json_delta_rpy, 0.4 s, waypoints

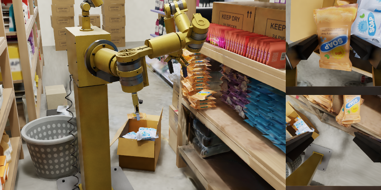R 416 -145 203, 26 9 -96, 32 -95 0, 90. L 387 412 -269, 20 17 -96, -29 -93 -22, 70. Camera -385 -1592 687, 35 87 -34, 93 -38 0

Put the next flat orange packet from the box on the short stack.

{"right": {"grip": 1.00}, "left": {"position": {"x": -5.6, "y": -91.2, "z": 65.4}, "rotation": {"roll": -0.7, "pitch": -0.1, "yaw": 28.1}, "grip": 0.32}}
